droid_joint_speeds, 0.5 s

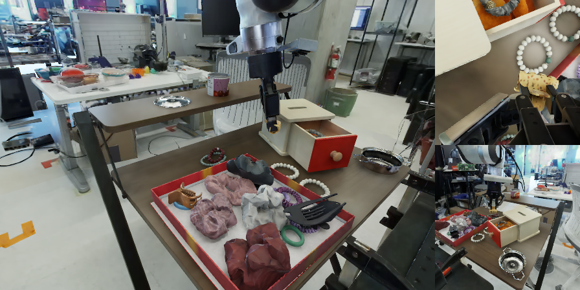R joints -21 50 26 -87 -27 116 -33, 634 -17 110, -26 -8 -96, -73 67 14, 22. Camera 278 428 336, 69 -55 -46, -61 -79 4

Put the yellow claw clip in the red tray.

[0.04, -0.30, 0.05, -0.73, 0.08, 0.44, 0.47, 0.99]
